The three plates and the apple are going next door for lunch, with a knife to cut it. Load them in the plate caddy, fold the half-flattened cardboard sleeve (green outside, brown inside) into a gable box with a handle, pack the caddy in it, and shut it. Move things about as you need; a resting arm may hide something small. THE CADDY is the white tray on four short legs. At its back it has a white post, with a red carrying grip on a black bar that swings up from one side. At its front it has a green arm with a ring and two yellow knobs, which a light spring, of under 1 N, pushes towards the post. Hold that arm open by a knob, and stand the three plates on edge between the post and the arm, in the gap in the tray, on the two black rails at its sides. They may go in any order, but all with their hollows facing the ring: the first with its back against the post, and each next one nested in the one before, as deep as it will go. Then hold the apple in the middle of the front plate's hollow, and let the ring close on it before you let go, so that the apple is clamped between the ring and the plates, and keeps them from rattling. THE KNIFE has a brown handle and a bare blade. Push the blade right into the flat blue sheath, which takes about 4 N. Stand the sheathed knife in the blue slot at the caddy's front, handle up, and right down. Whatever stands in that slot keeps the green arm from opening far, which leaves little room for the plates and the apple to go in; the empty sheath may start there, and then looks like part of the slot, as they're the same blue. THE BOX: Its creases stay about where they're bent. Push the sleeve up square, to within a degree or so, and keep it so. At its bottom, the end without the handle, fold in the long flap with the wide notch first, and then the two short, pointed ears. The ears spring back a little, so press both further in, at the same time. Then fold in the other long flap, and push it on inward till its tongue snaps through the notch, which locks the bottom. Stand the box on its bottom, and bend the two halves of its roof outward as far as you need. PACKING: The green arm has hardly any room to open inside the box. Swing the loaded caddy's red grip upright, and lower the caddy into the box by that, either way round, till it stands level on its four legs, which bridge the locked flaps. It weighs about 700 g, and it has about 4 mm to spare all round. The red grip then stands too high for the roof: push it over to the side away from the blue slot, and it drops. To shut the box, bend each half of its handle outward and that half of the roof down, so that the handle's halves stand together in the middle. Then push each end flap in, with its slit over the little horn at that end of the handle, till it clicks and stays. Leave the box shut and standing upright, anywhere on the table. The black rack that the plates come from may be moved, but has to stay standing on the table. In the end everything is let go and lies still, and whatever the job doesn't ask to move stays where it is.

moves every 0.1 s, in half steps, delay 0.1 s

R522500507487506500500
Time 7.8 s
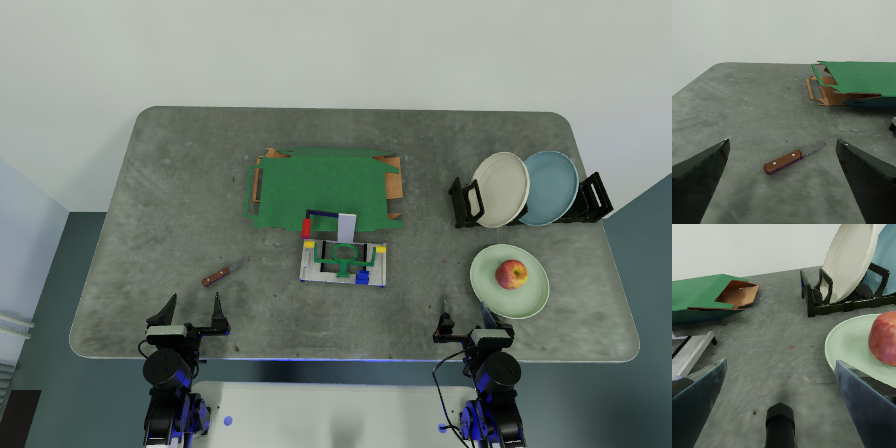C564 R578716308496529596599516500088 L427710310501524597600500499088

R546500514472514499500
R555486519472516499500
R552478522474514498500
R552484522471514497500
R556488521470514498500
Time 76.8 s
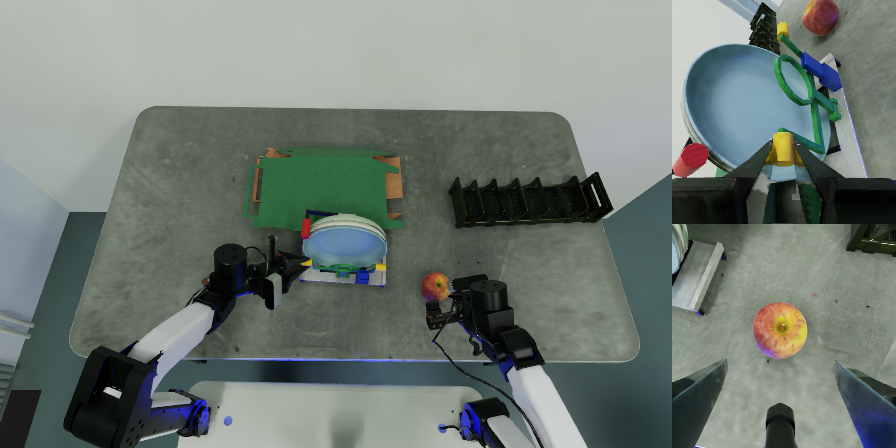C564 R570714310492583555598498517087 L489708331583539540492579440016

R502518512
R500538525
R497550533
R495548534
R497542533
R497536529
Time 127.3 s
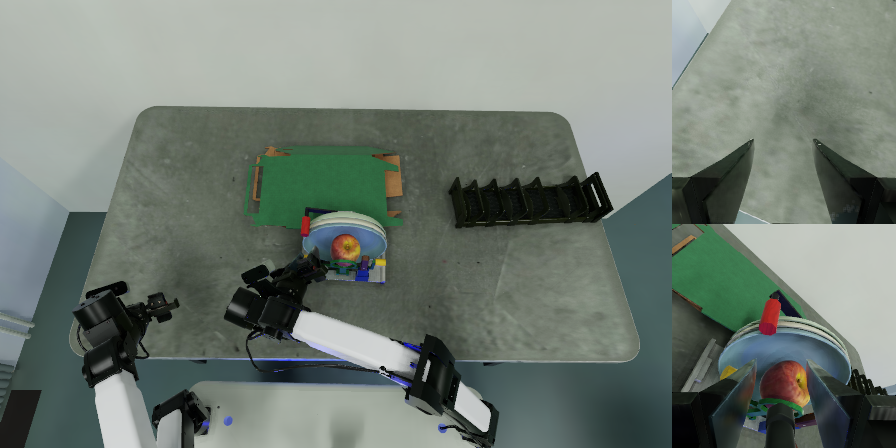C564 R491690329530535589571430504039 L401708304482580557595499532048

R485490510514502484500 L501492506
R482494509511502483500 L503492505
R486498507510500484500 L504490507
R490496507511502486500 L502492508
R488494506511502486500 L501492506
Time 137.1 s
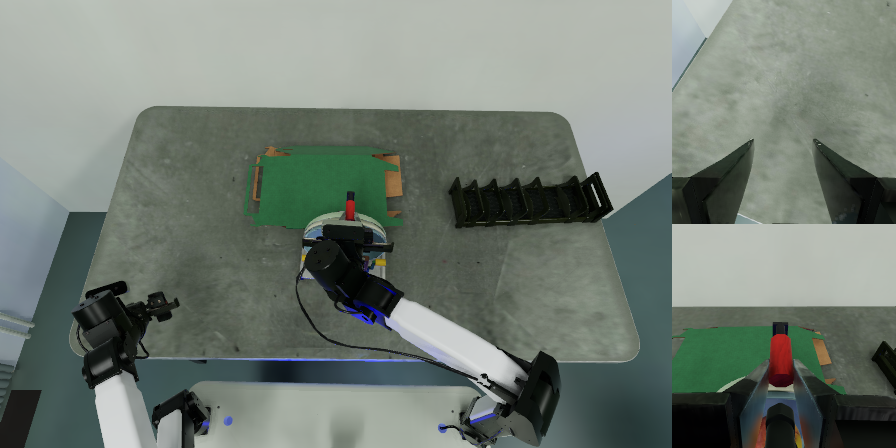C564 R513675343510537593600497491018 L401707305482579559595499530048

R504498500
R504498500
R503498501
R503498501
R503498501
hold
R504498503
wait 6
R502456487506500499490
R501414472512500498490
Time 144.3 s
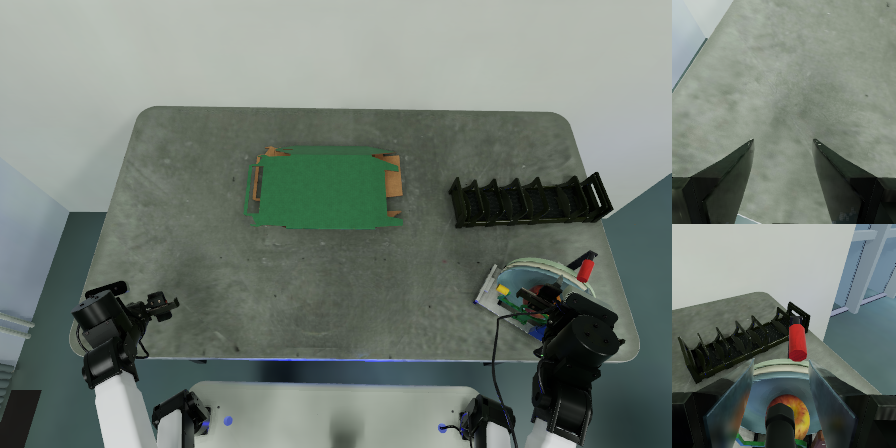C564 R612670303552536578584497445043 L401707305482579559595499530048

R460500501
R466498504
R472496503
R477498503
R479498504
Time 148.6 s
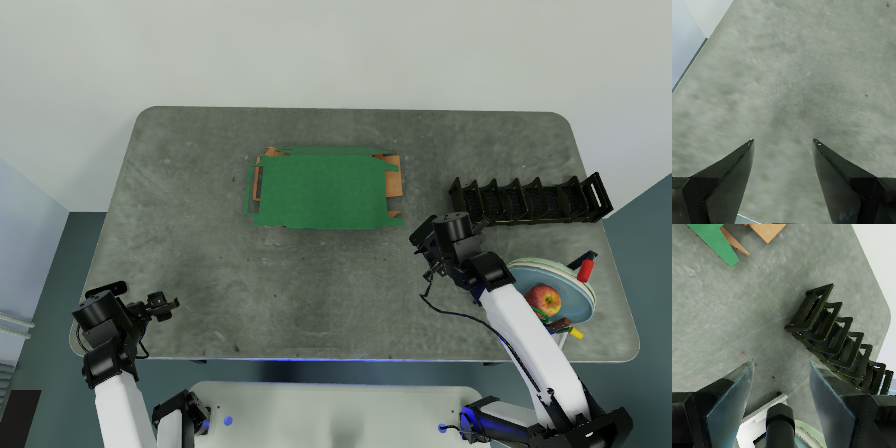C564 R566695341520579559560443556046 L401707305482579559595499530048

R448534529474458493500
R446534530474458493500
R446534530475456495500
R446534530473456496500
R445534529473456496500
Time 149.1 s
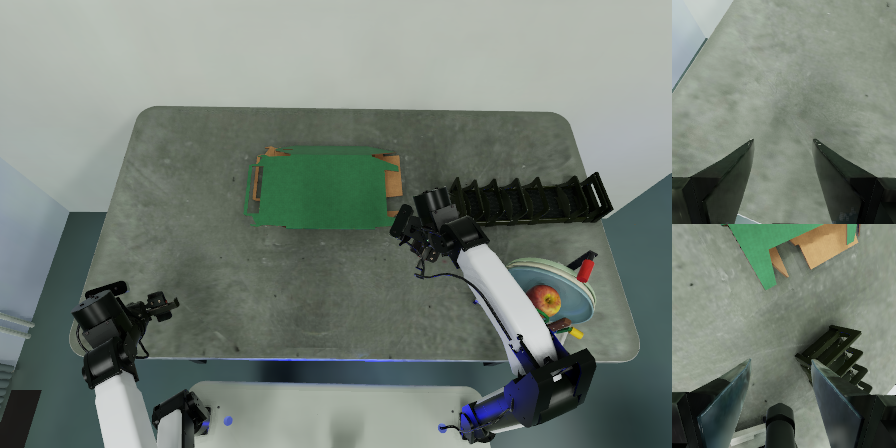C564 R556702351512587548534451580048 L401707305482579559595499530048

R448534525474460498500
R453532518478464500500
R459526512481470503500
R470518502487480505500
R473516500487482505500
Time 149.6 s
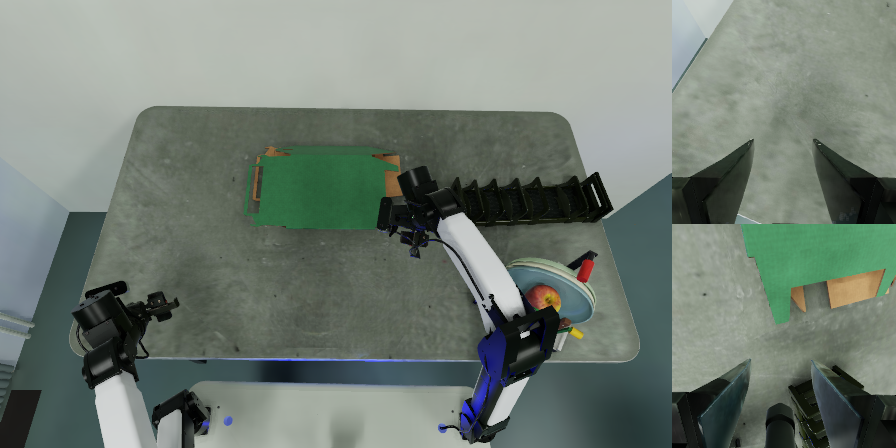C564 R550707357507592538514461591048 L401707305482579559595499530048

R472514503487482505500
R472518503487484505500
R475516500488486504500
R475516500488486504500
R472516499489486506500
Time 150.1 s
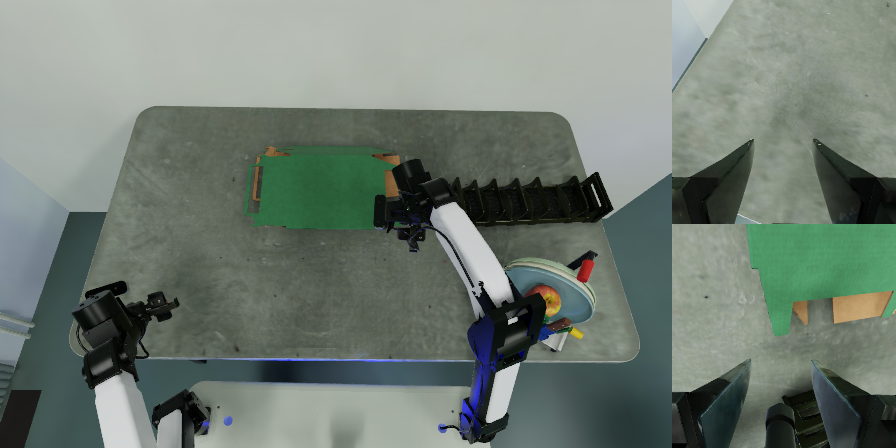C564 R547709360506594533504467594048 L401707305482579559595499530048

R472516499488486506500
R478512496489490506500
R482510491492494506500
R483510489495496507500
R484508490495496507500
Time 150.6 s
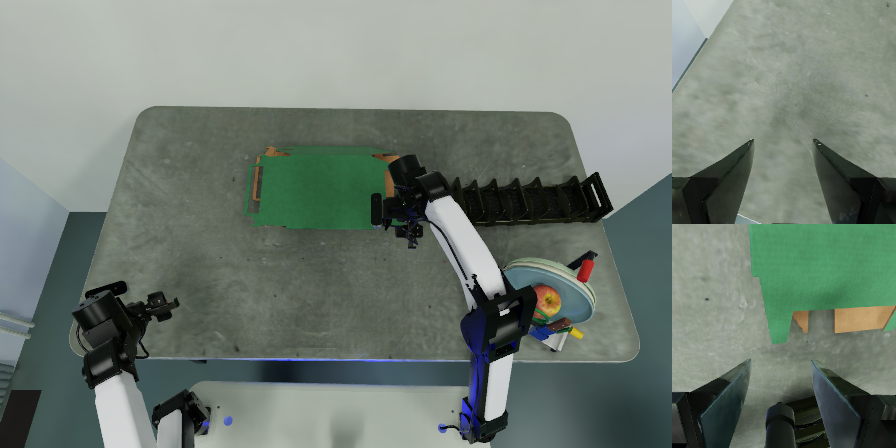C564 R545710361505595530500470595048 L401707305482579559595499530048

R484508490495496507500
R484506490495496507500
R484506490495496507500
R484506490495496507500
R484506490495496507500
R484506490495496507500
R487506493496498505500
R493504495
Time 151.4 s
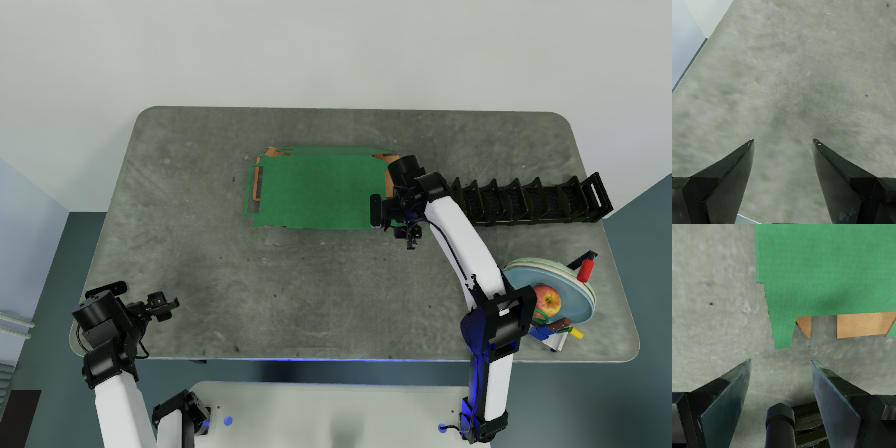C564 R543711360502596529499471596048 L401707305482579559595499530048

R496504497
R497504499
R497502499
R497504499
R497504499
R497504499
R497502499
R497502499
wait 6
R499518507494500501500
R498536513487500500500
R500544513482500500500
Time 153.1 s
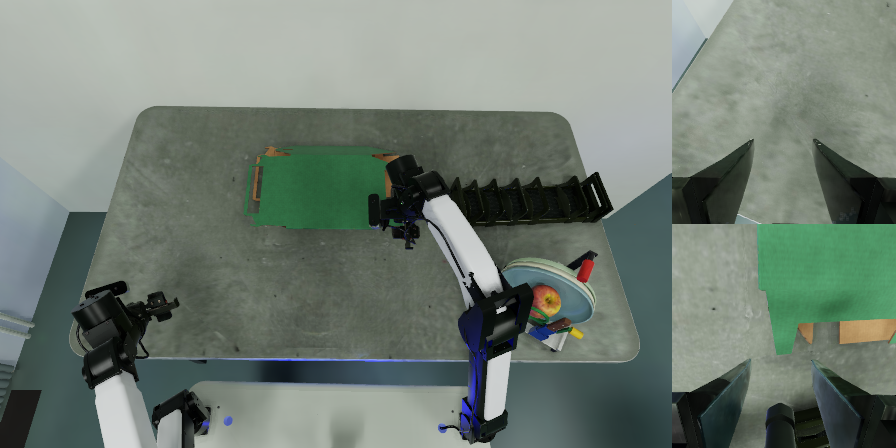C564 R542714361501597525499475597048 L401707305482579559595499530048

R502538508482500500500
R503526505487500500500
R503516501491500500500
R503514501493500499500
R504514503493498499500
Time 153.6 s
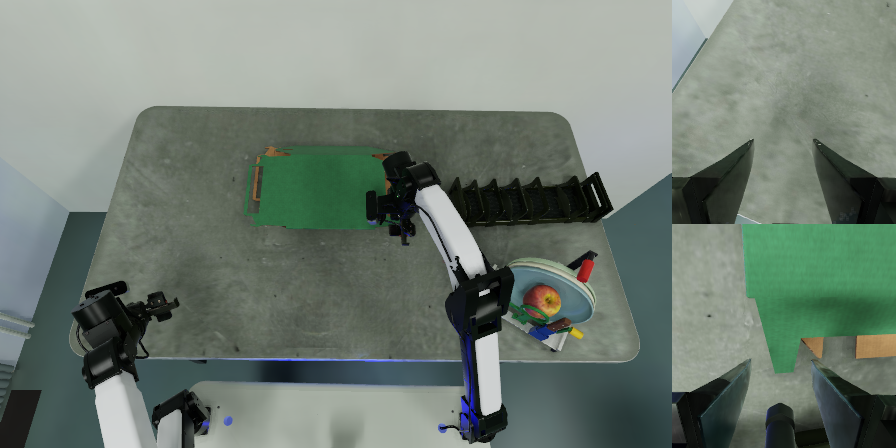C564 R542720363501599516500484599048 L401707305482579559595499530048

R504516503493498499500
R504516503493500499500
R502516504493500499500
R503516501491500500500
R504512498493500499500
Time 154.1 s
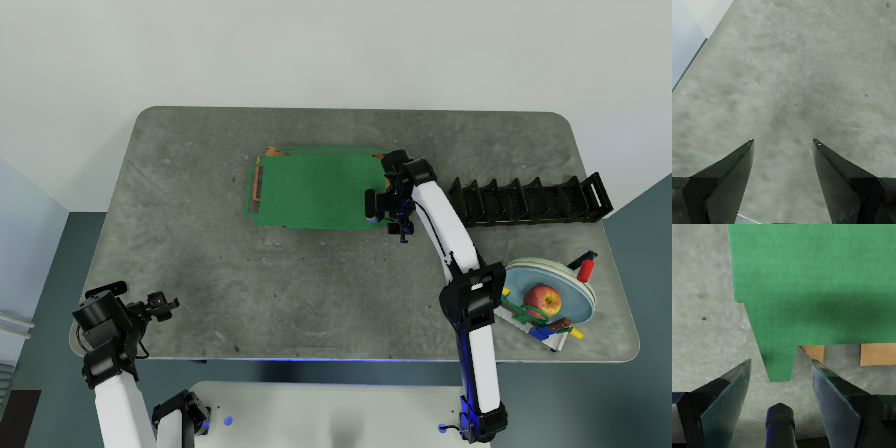C564 R542724365501599512500488599048 L401707305482579559595499530048

R505506497
R504502498500498500460
R504500498500498500460
R504500498500500500466
R503496501500500500475
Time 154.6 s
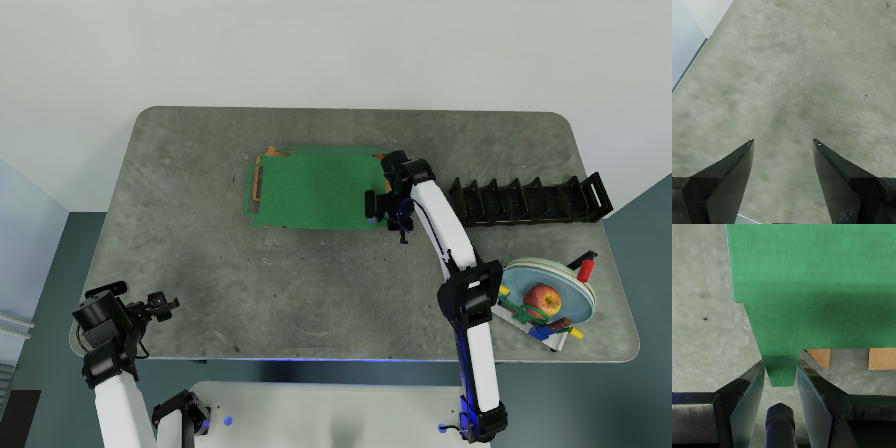C564 R542725364502600509500491600025 L401707305482579559595499530048

R503496501500500500475
R503496501500500500475
hold
hold
hold
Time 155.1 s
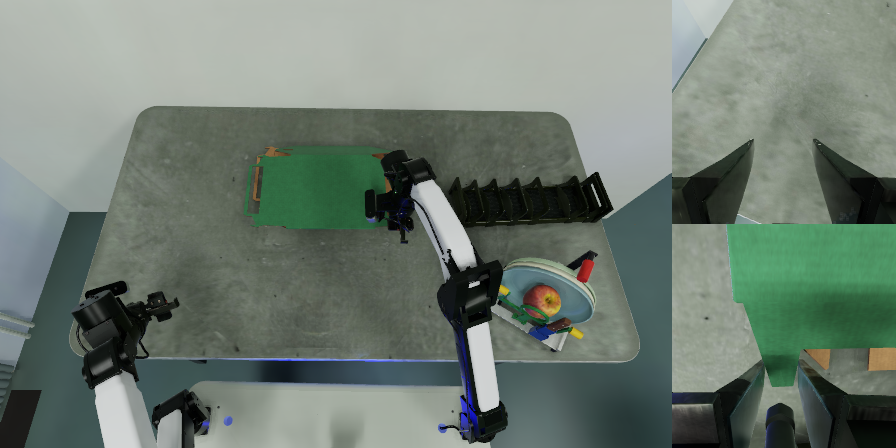C564 R542725364502600509500491600025 L401707305482579559595499530048

hold
R490500489500506500490
R478500475500512500490
R461498459500520500490
R454496452500524500490
R452496446502528499490
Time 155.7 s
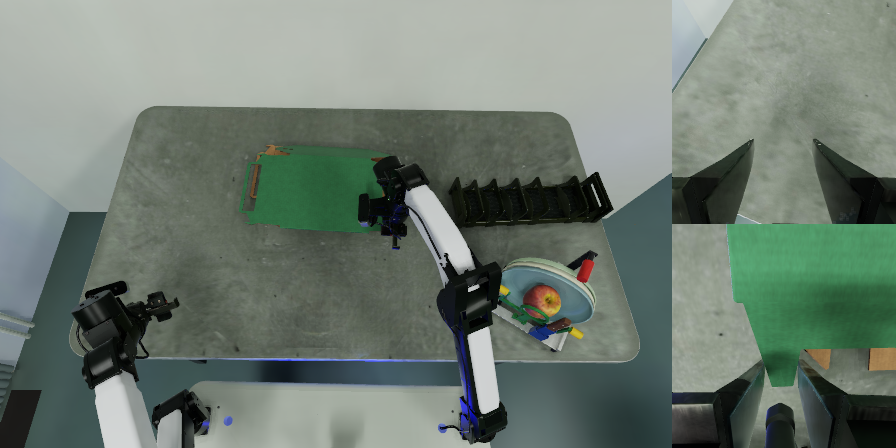C564 R537725359502600509507491599025 L401707305482579559595499530048

R451496444502532499490
R467496463502524499490
R468496465502524499490
R461496455502528499490
R464494456502528499490
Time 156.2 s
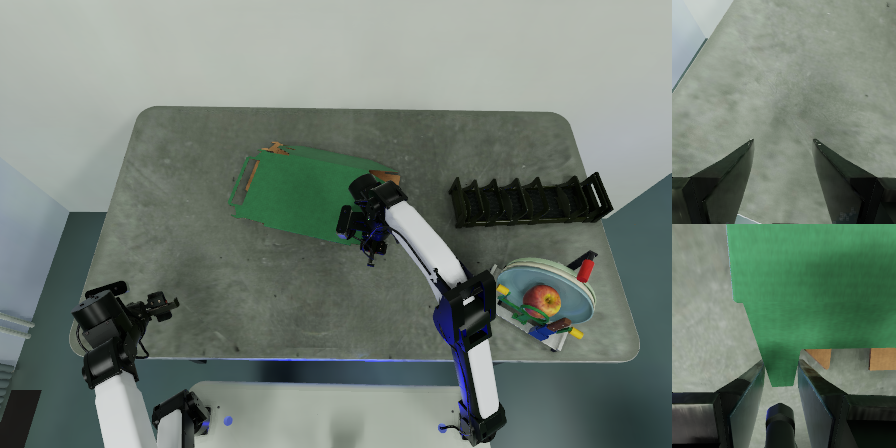C564 R527726349504600508525491596025 L401707305482579559595499530048

R457494452502526499490
R459496451502530499490
R460496453502530499490
R457494452502530499490
R455494449504532498490
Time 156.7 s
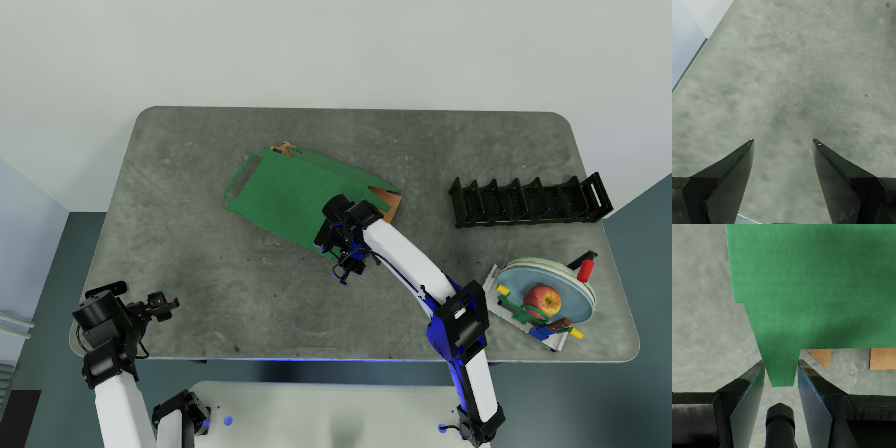C564 R517726337506600507544491590025 L401707305482579559595499530048

R458494450504530498490
R458494450504530498490
R458496450502532499490
R462496452502530499490
R460496453504530498490
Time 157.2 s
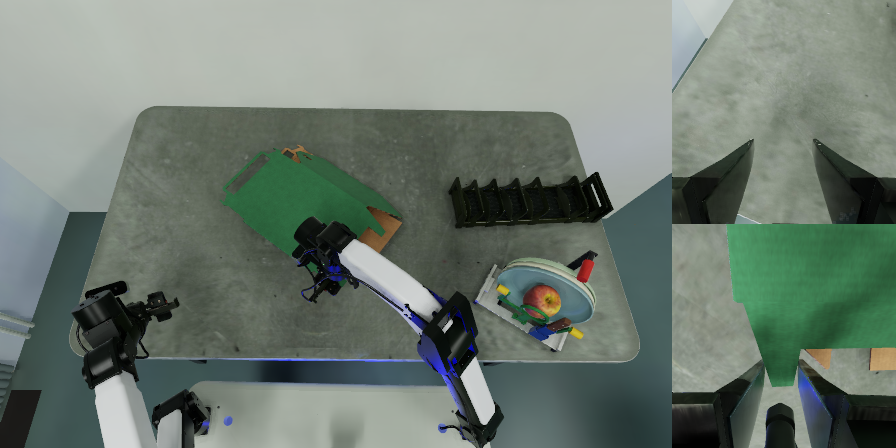C564 R505725324507600505562491578025 L401707305482579559595499530048

R454496452504532498490
R461498459503528496490
R463500459503528496490
R461500455503530496490
R473500465503524496490
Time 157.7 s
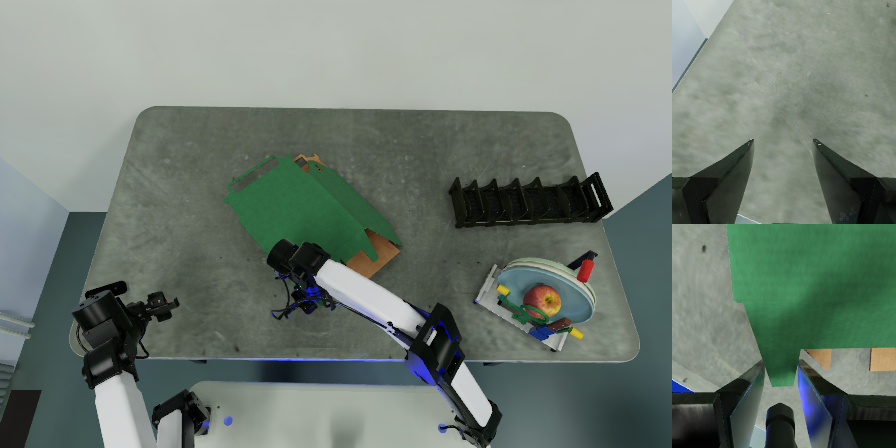C564 R493725311508600504578491562025 L401707305482579559595499530048

R474498466503522496490
R471498466503526496490
R467500463503526496490
R473500465503522496490
R489500483503514496490
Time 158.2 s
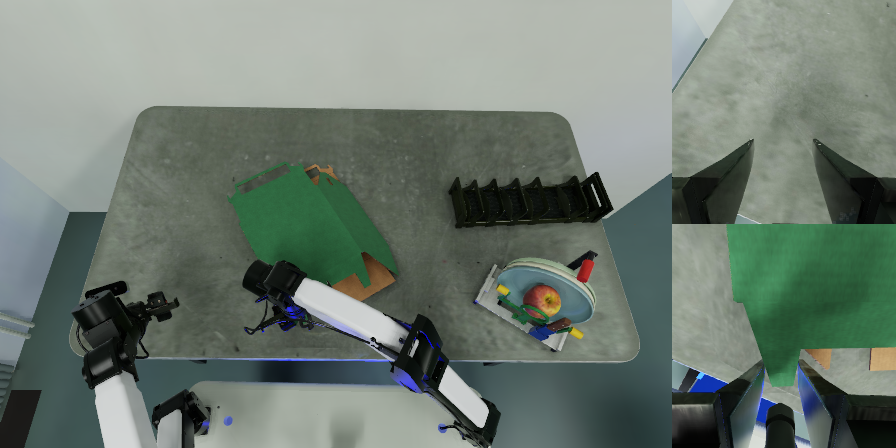C564 R485725302509600502587491549025 L401707305482579559595499530048

R503500496504508495490
R507500505504504495519
R507500505504502495519
R507500505504500495516
R507502505
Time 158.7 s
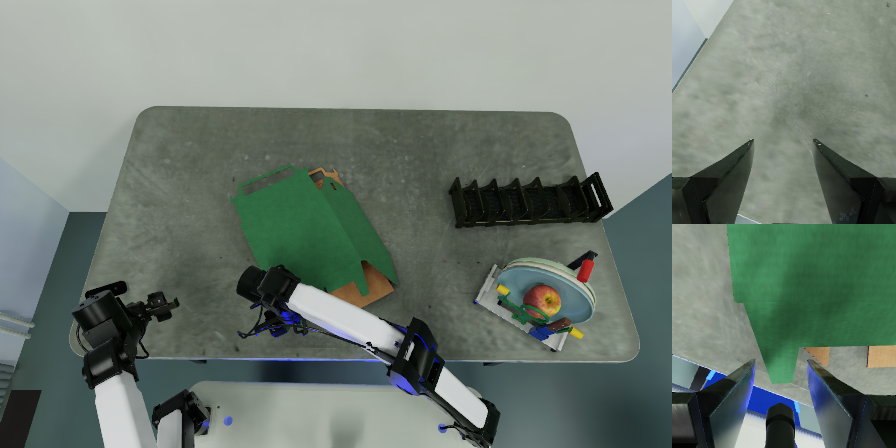C564 R484725301509600501588491546042 L401707305482579559595499530048

R505502506
R505502506
R507502505
R510470506505490504500
R511440508506480512500
R509438509507480514500
R527454522508476516460
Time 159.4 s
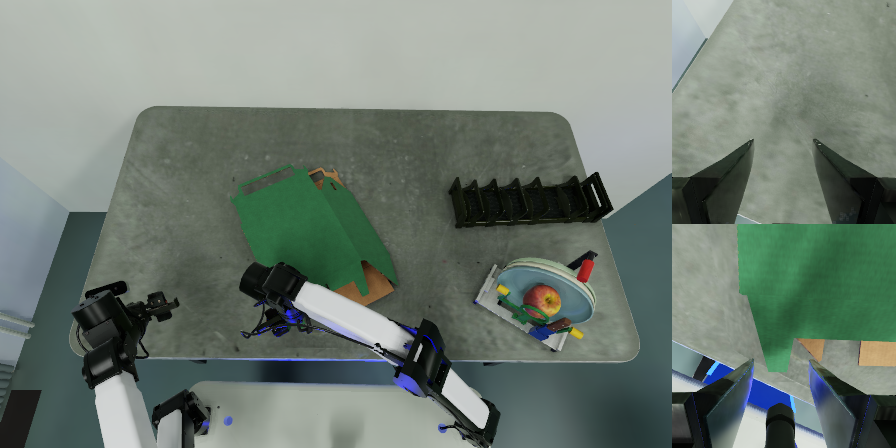C564 R485719301504600503586495552043 L401707305482579559595499530048

R549470533510472515460
R541474535510478515471
R540482542513480516491 L529502499494500492500
R546494541512478514500 L559502496488500481500
R557494549513478516500 L575504493484498474500
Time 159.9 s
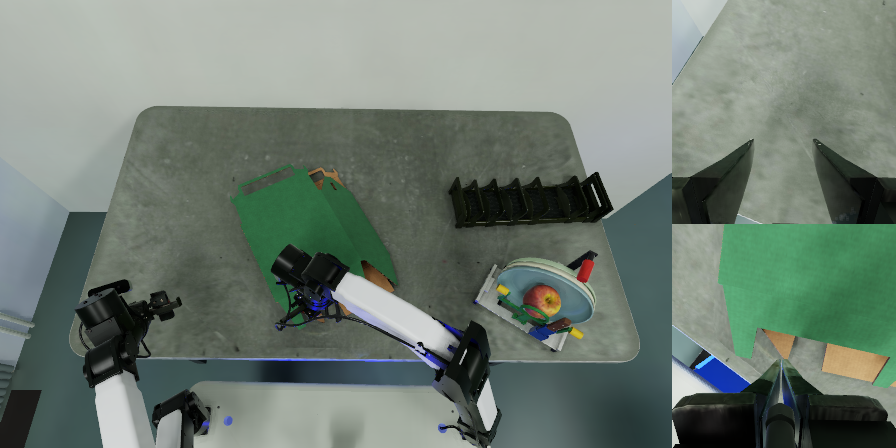C564 R494713307491599506576502565000 L404707306485580558596497529048

R535492538511484512500 L546506489487496484500
R535492536511482512500 L544506489487496484500
R544494536512478514500 L558504490485496481500
R560490550513478516500 L574504491483498475500
R537492537512484510500 L545504490487496484500
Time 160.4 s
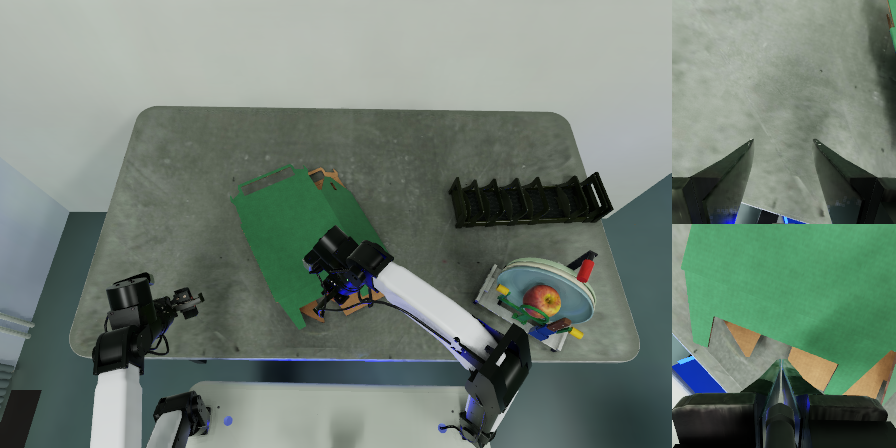C564 R506712317479597510567507574000 L420707305500587549595484529048

R532494531510482511500 L545504490485494488500
R542494532510478515500 L561504491482496487500
R561490547513478516500 L574504491479496486500
R537490533512484510500 L543504491485494492500
R530492527510482511500 L542504489484494495500
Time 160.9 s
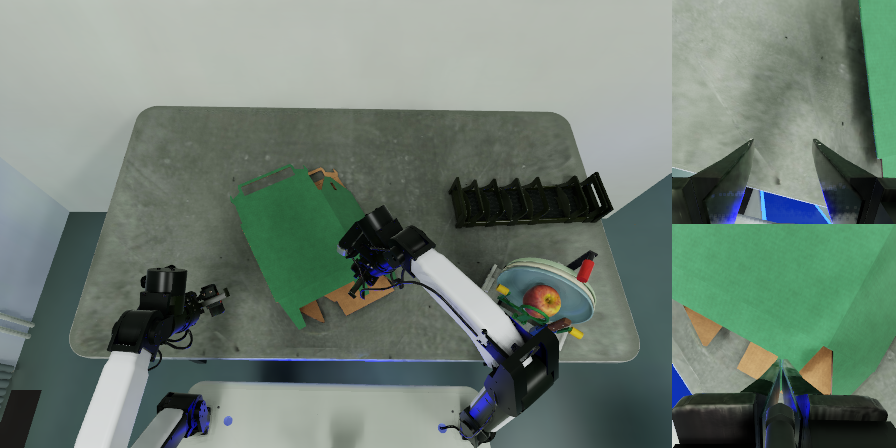C564 R517711326468594513557508582000 L434708304510592538592477531048

R542494532510478515500 L555502489480494497500
R560492546513478516500 L571504490477494494500
R538492530510482511500 L545504490483494498500
R532494526511480512500 L543504491484494499500
R540496533510478515500 L556502491480494501500
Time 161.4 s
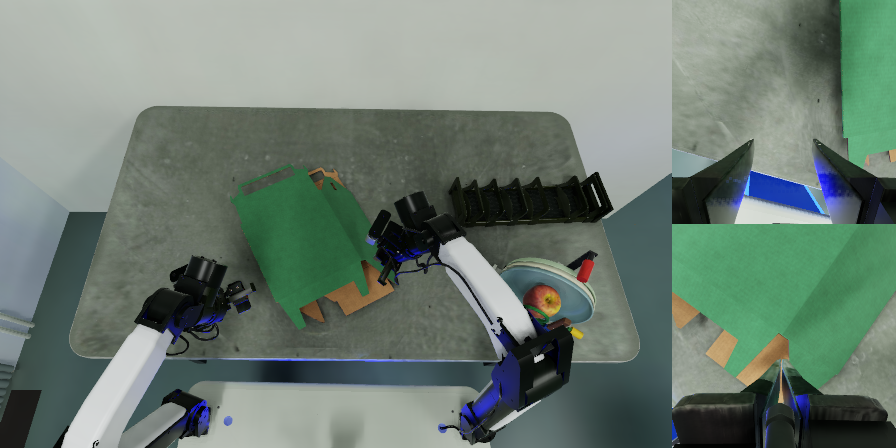C564 R527710334456589512543509590000 L449708302514596525591477535048

R555496546511478517500 L570504491479494502500
R535496529508482511500 L543504491486494503500
R525502523508480511500 L542504489486494507500
R527508531509478513500 L555504489483494511500
R542516541510478515500 L567506490481494512500
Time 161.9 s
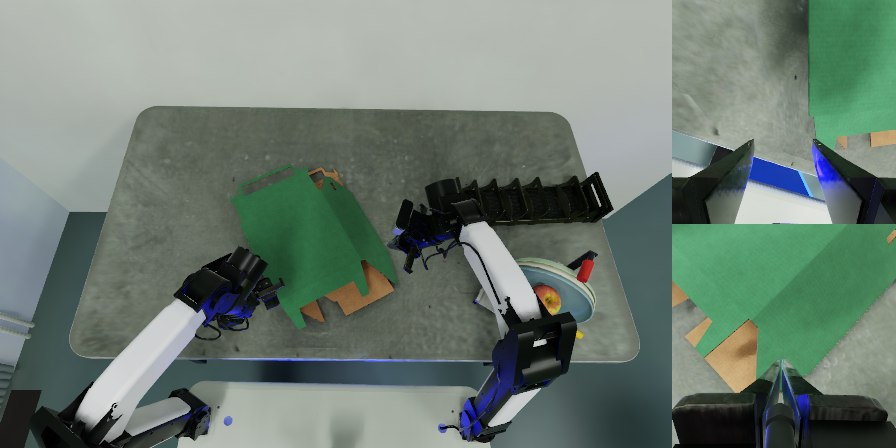C564 R537711344445583511531508595000 L465708301513598512591483539048

R527510526508484511500 L538504491488494511500
R516516523508482511500 L538504491488494511500
R513522529510478515500 L550504492485496515500
R520532535508478516500 L559506492483496515500
R520524526506484512500 L540506490486496512500
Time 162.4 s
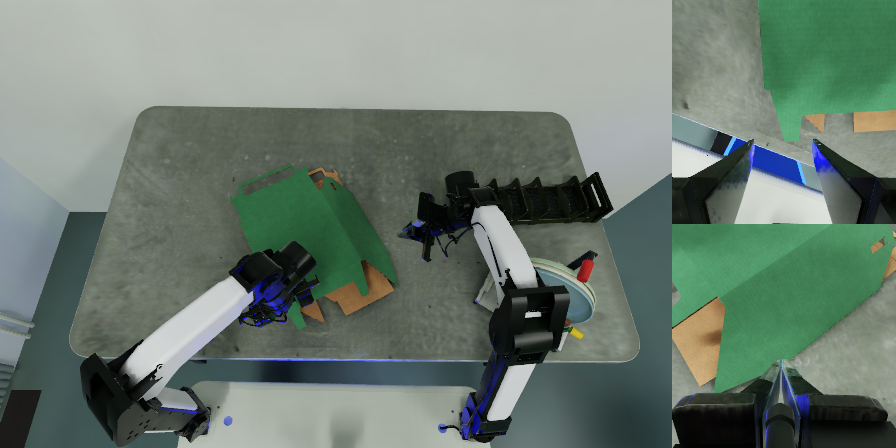C564 R544717353436576508518504598000 L480708301507600502591493542048

R512518519506484511500 L511504490491496509500
R505516518506486511500 L494504492495498507500
R507520514505488509500 L490504494498498505500
R506516511504490507500 L493504495
R505510509504490507500 L494504497
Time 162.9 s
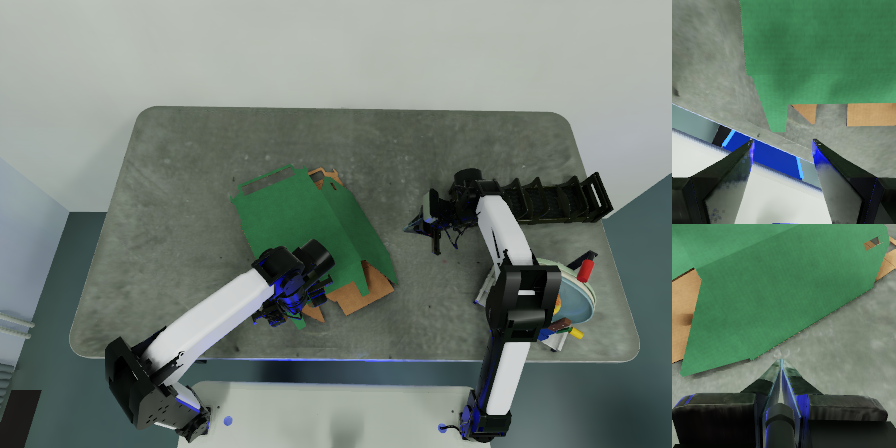C564 R547722358430572506509501600000 L483708300505600499590496544048

R504508507504492507500 L494504497
R503510505501494506500 L492504497
R503510505501494506500 L492504497
R503510505500494504500 L492504497
R504506503500494504500 L492504497
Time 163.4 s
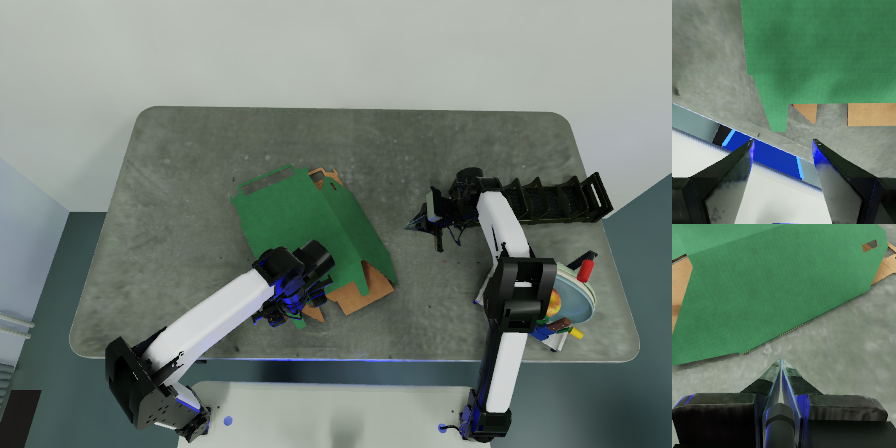C564 R548724360428569504505499600000 L483708300505600499590496544048

L492502497
R497500495 L494502497
R495500496 L495502498
R497500495 L495502498
R497500495 L495502498
R495500496 L495502498
R495500496 L496502500
R497500495 L496502500
R497500495
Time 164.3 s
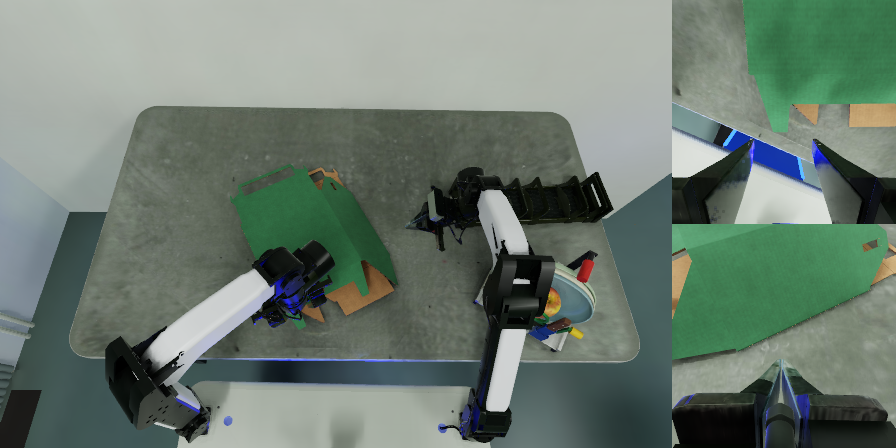C564 R549724361427568503503498600000 L482708300504600499590496544048

R495500496
R495500496
R497500495
R497500495
R497500495
R495500496
R495500496
R497500495
R497500495
R486512489 L501522497
R474526484500500500500 L500544496498500501500
R467530484 L503554496
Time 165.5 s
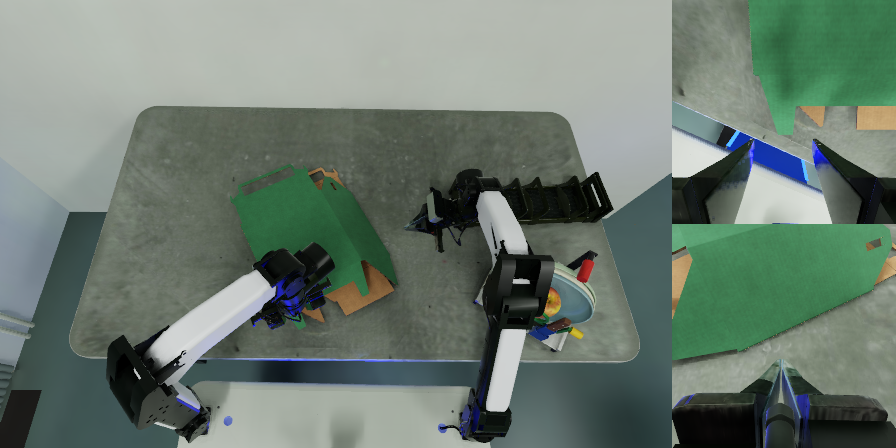C564 R547727359427568502502500600000 L481713298502600497590500544048

R468524490505500497500 L506552499
R482514496 L507534501
R487512496 L508528503500500496500
R487514493504502498500 L507528501
R485514492 L506528499
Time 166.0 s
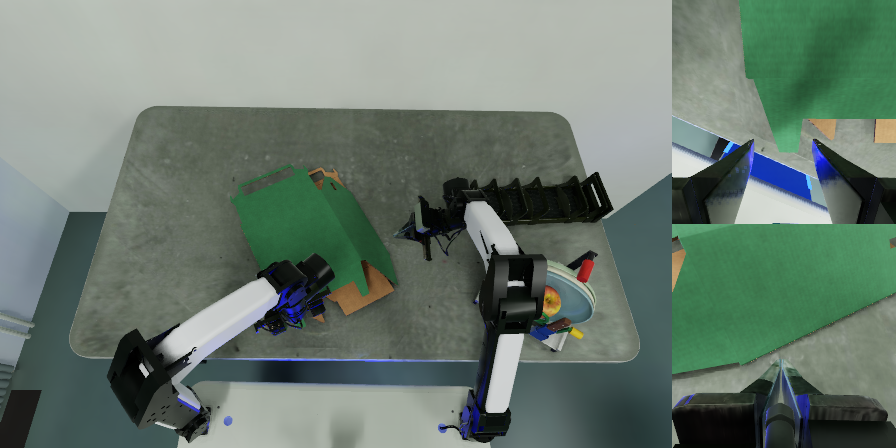C564 R542732357427568503502497600000 L481721298502600497590500544048

R487512496 L506522499
R495504498 L507512501
R496506497 L505506502
R495510496 L505500502
R495514496 L504500500
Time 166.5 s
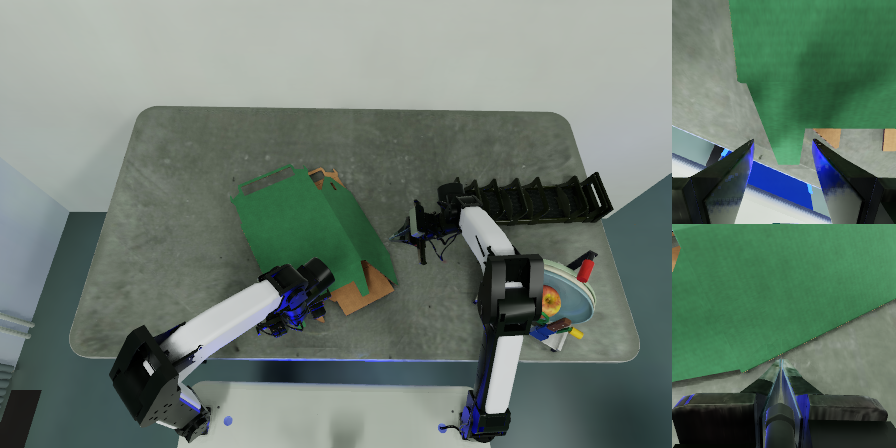C564 R539734356427568504502496600000 L481725298502600497590499544048

R495514496 L504500500
R496514497
R496512497 L504500500
R499508498 L504500500498500496460
R500506496 L502498499499500498460
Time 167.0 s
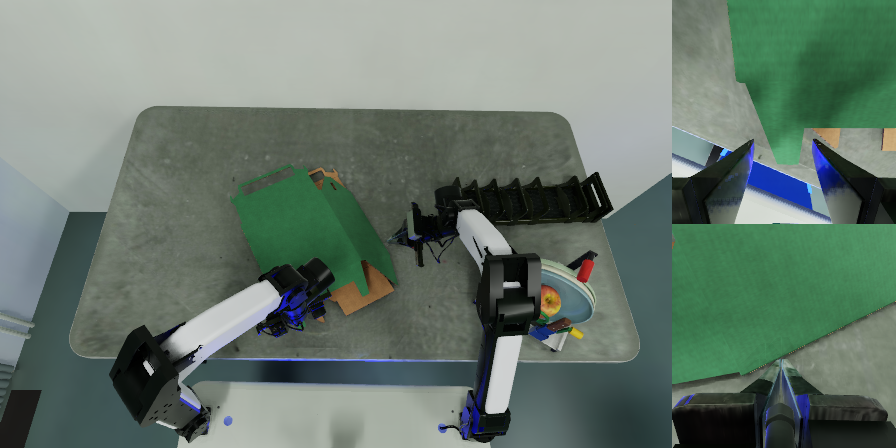C564 R538736356427568505502495600000 L482725297503600497590499544034

R500506496 L502500499500500500466
R501506497 L500500500500500500476
R501506497 L501498502502500499476
R501506497 L500500500500500500476
R501506497
R501506497
R501506497
R501506497
R501506497
R501506497
R501504497
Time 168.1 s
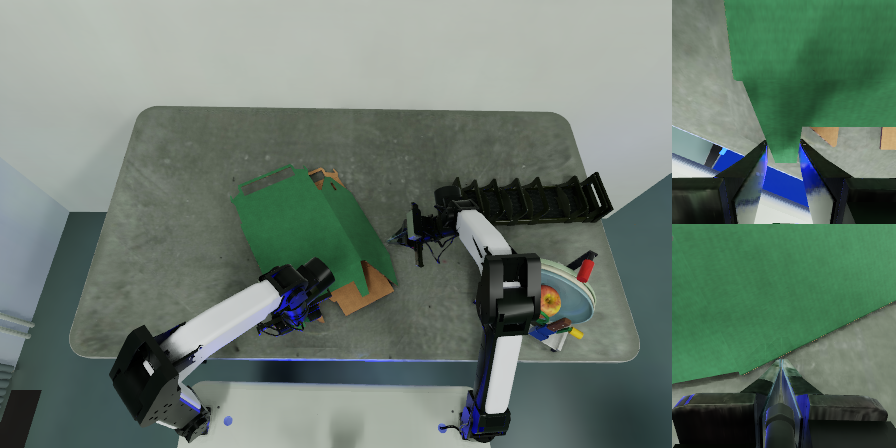C564 R538736356427568505502496600000 L482725297503600497590499544025

hold
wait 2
L514484509
L528468515
L537462519
L539466518
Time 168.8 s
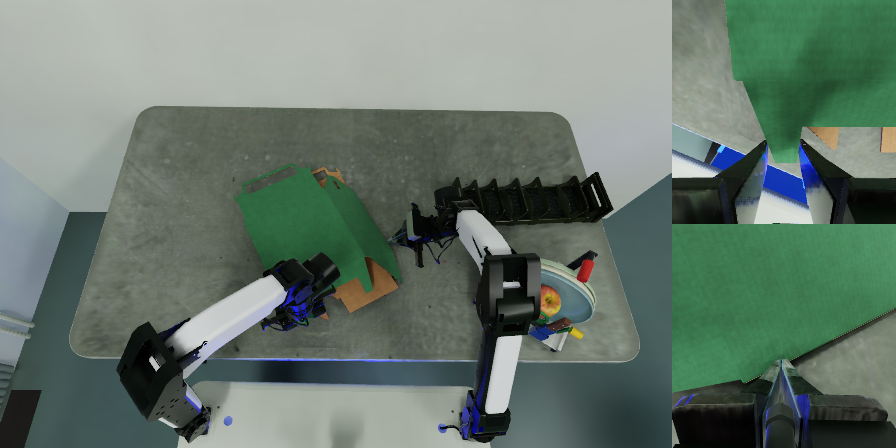C564 R539737356428569505503495600000 L485721299501600495589501545025

L546470523
R495498496 L551474528505502493490
R495498496 L551478528505502493490
R495498496 L550482526503500494490
R495498496 L537488519504500495490
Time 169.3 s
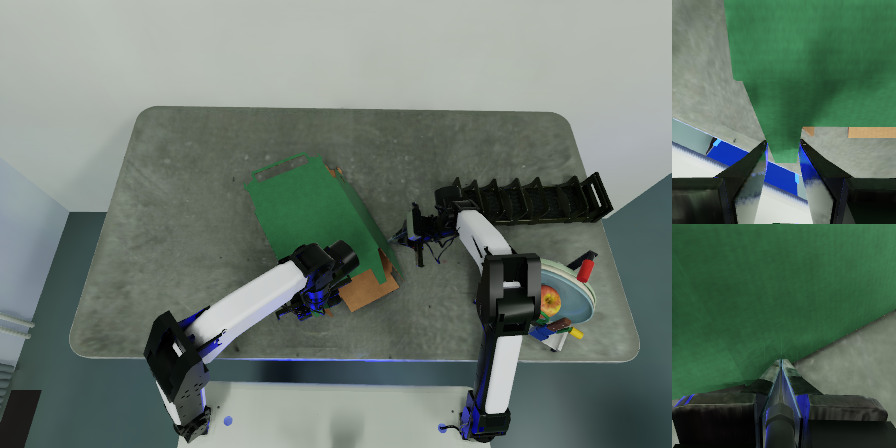C564 R539737356428569505503495600000 L493717303501600495590502544025

R495498496 L532492517504500495490
R495498496 L532494517
R495498496 L532496517504500495490
R493498495 L526498516
R493498495 L523500515
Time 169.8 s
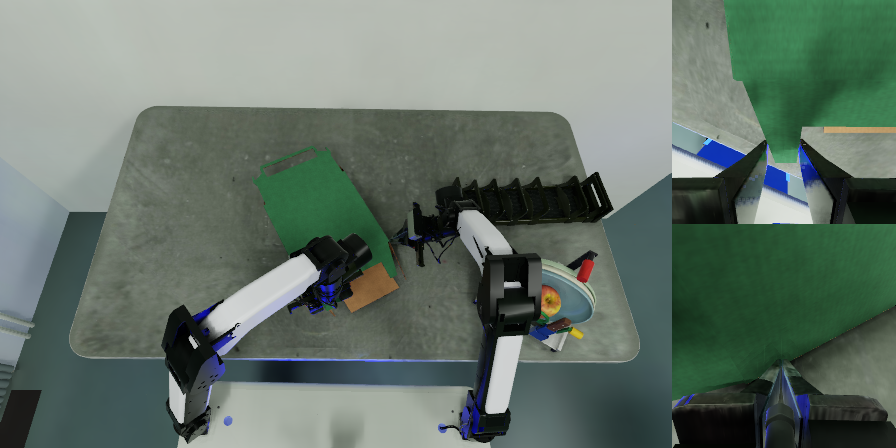C564 R539737356428569506503495600000 L499715306502600496589500545025

R493500495 L523500515
R493500495 L520502512
R495498494 L517502511
R495498494 L520502512
R493498495 L516504510
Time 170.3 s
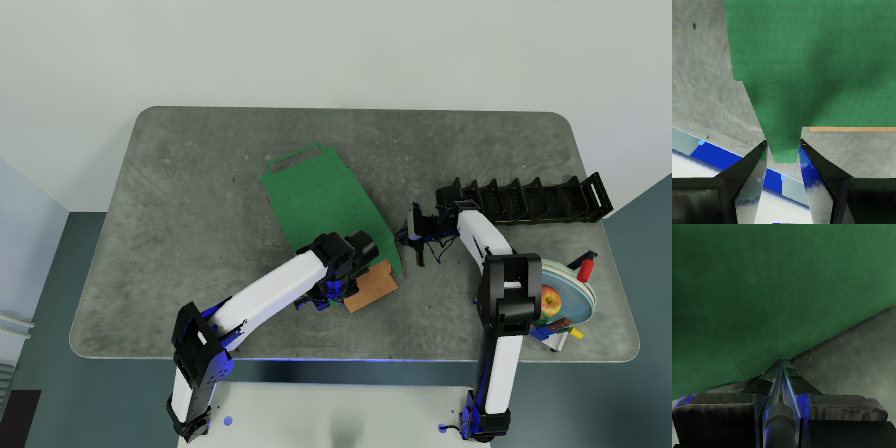C564 R539737356428569506503495600000 L502714308502600496589500545025

R495498494 L510504506
R495498494 L506504503
R493498495 L506504503
R493498495 L507504505
R495498494 L507504505
R495498494 L505504504
R495498494 L505504504
R495498494 L505504504
R493498495 L505502504
R495498494 L505502504
R496498497 L505502504
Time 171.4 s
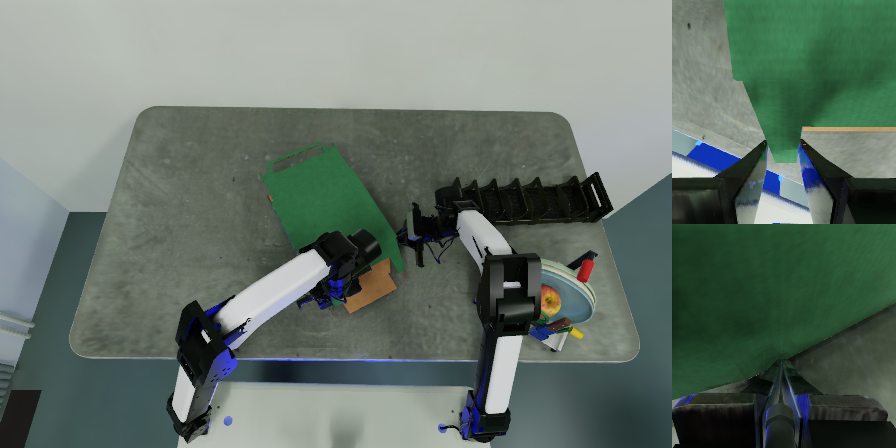C564 R539737356428569505503495600000 L503715308502600496589499545025

L505502504
L505502504
L505502504
L510502506
L513502507
L513502507
L513502507
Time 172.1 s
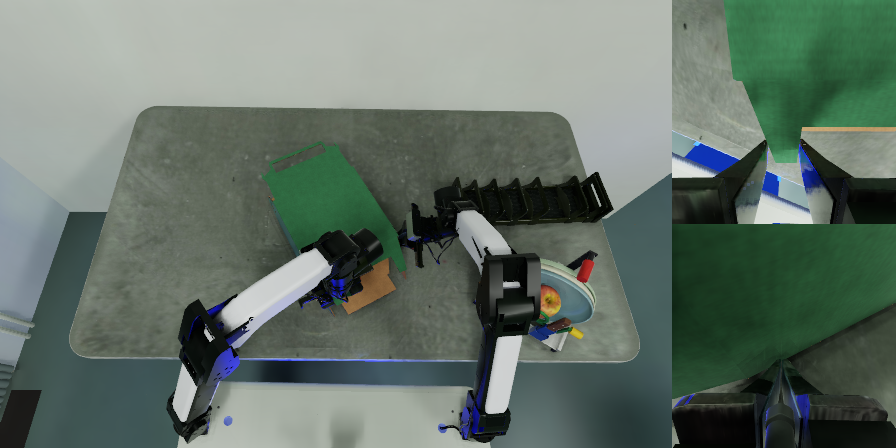C564 R539737355428569505503496600000 L504715309503600497590499545025

L510502506
L506502503
L504502503499500498520
L504502503499500498520
L504502503499500498516
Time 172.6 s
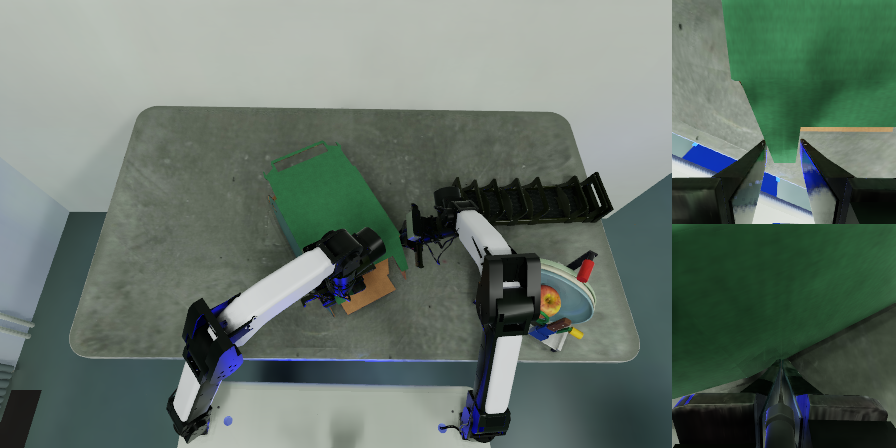C564 R538737355427568504502497600000 L505715309503600497590499545034

R508504507504502495500
R508504507504502495500
R507504505502502495500
R509504504
R507504505502502495500 L487462496
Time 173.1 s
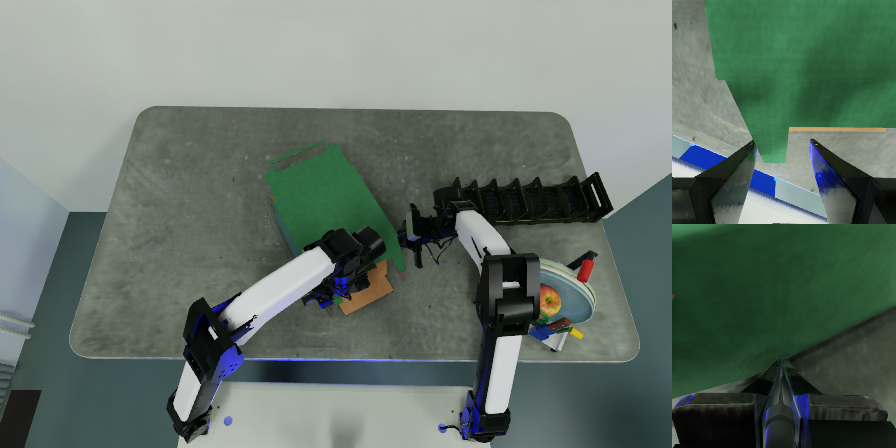C564 R537736355426567504502497600000 L505715310504600497589498545044

R507504505502502495500 L477424494
R509506504502502495500 L452432489500500500500
R509504504502502495500 L426460484499498498500
R509504504502502495500 L425480485500498496500
R507504505502502495500 L445486502502494486491
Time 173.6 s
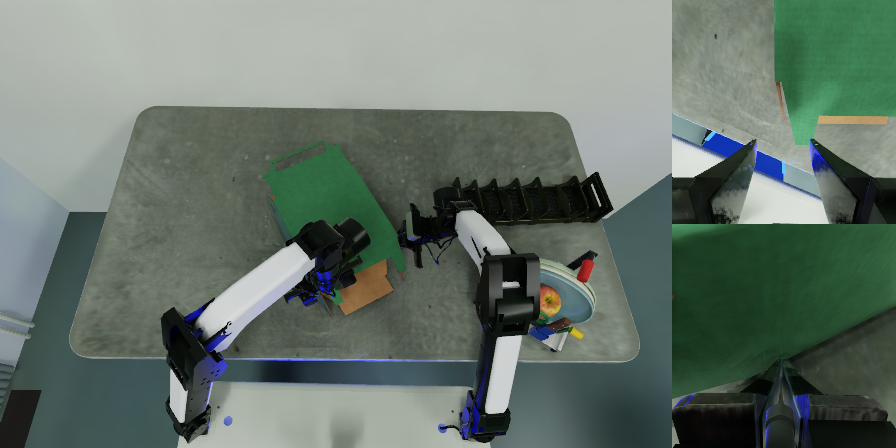C564 R537736355426567504502497600000 L494704308505600496589498546044

R509504504502502495500 L460490514504490478491
R507504505502502495500 L471496526505486470495
R507504505502502495500 L479496533507484465500
R509504504502502495500 L484496538507482462500
R509506504502502495500 L485496540509482461500
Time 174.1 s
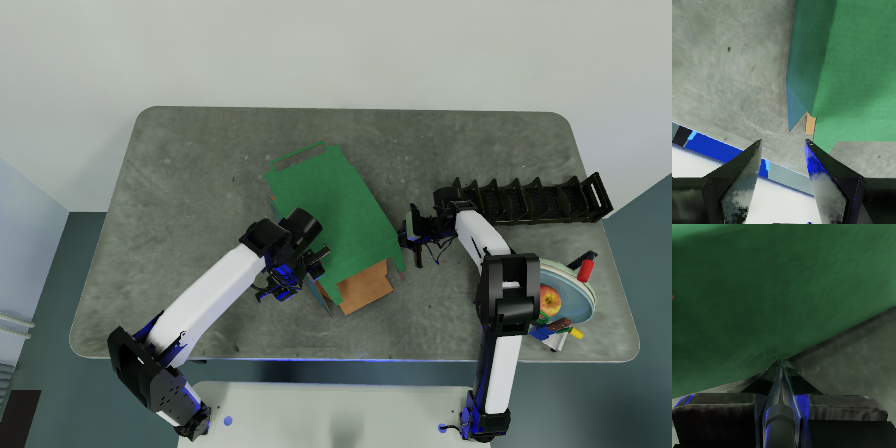C564 R537736355426567504502497600000 L486704312524597500581480555035

R509504504502502495500 L484496542511484460500
R507504505502502495500 L483496545513486460500
R509504504502502495500 L484494547515486459500
R509504504502502495500 L484492547515488460500
R507504505502502495500 L484490547517490459500
